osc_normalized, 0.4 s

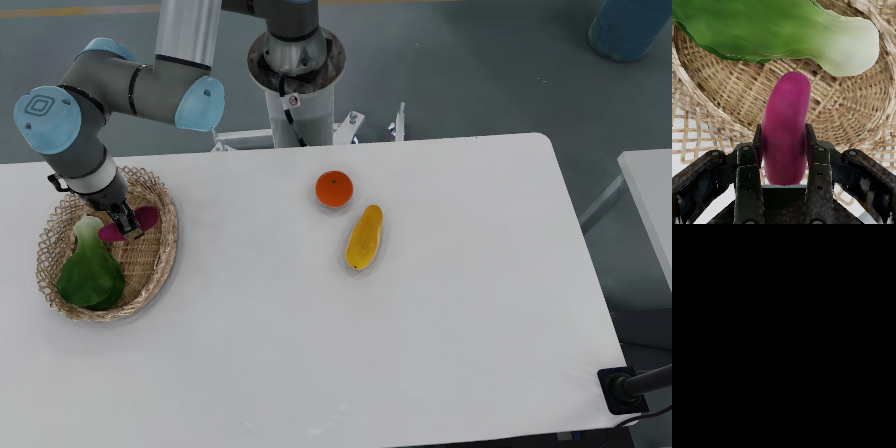R 564 -62 72, 0 0 -100, -55 -83 0, 39. Camera 801 438 864, -43 -18 -89, -38 92 0

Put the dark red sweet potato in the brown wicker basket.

[0.004, 0.003, -0.156, 0.000, 0.000, 0.000, -0.20]
